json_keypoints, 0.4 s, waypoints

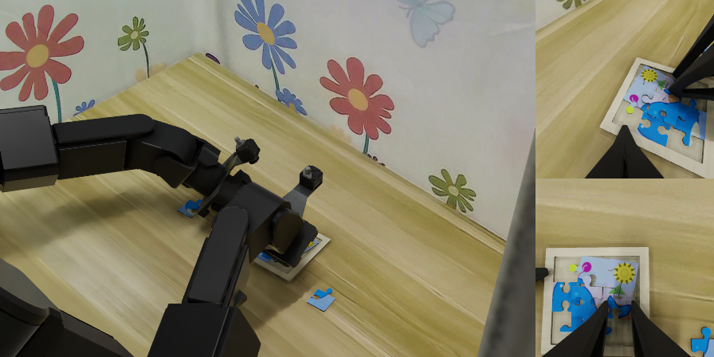R 544 -53 19, 48 12 -87, 15 -99 -6, 22. L 567 34 17, 44 -69 -57, -84 -54 0, 0. Camera -126 -697 987, 52 54 -66, 72 -69 0
{"right": {"points": [486.7, -67.6, 123.4, 540.9, -31.7, 20.3, 547.2, -73.5, 17.8]}, "left": {"points": [514.0, 117.2, 85.5, 558.4, 28.7, 16.9, 575.2, 39.4, 16.9]}}

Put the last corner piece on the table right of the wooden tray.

{"right": {"points": [517.9, -71.5, 133.6, 575.1, -29.5, 34.4, 581.3, -71.7, 29.4]}, "left": {"points": [502.3, 118.5, 64.8, 542.7, 31.8, -8.3, 559.7, 42.4, -8.8]}}
